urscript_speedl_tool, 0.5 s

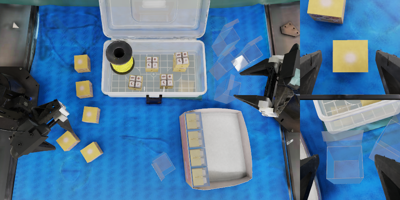R 259 551 157, -71 66 24, 32 0 95, 62. L -255 605 14, 38 83 -41, -74 1 -67, 57. Camera 678, 0 98 20, 100 0 0

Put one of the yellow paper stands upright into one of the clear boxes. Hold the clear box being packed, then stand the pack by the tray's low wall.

speedl(in_tool([-0.068, -0.002, 0.058, 0.01, 0.00, -0.01]), a=5) # right
rq_move(0) # right
speedl(in_tool([-0.038, 0.001, 0.053, 0.00, -0.01, -0.01]), a=5) # left
rq_move(24) # left
